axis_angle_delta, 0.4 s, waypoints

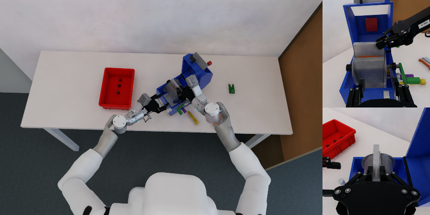R 609 -32 190, 71 52 -48, 60 -80 1, 12. L 558 46 152, 62 -76 -20, -77 -63 0, 54. Camera 30 42 1267, 40 1 -92, 5 -100 1

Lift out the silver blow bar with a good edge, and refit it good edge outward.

right position: 0.2 0.0 -1.8; rotation: -0.50 0.82 -0.27 1.8; gripper: 0.0
left gripper: 5.6
